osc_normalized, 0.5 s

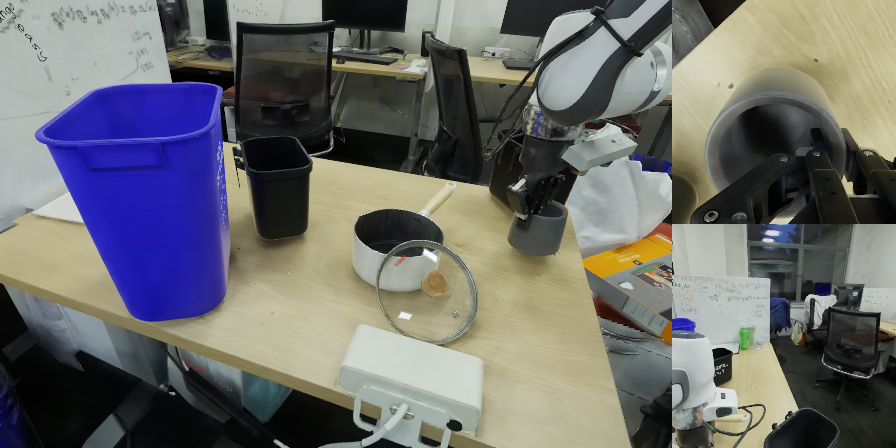R 503 -173 89, -4 0 -100, 17 98 0, 16. Camera 259 506 465, 64 -55 -53, -64 -77 2

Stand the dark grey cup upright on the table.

[-0.177, 0.065, -0.060, 0.001, -0.008, -0.234, 1.00]
